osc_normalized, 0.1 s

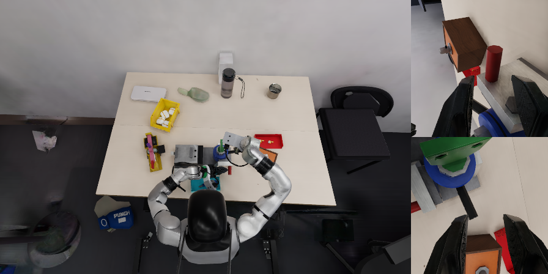R 354 -142 188, 38 20 -90, 88 -37 29, 33. L 260 -85 87, 13 -86 -49, 3 50 -87, 34. Camera 2 0 1058, 41 0 -91, -4 -100 -2

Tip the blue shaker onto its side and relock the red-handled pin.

[-0.005, -0.021, -0.052, 0.013, 0.075, 0.080, 0.16, 0.000, 0.000, 0.000, 0.000, 0.000, 0.000, 0.17]
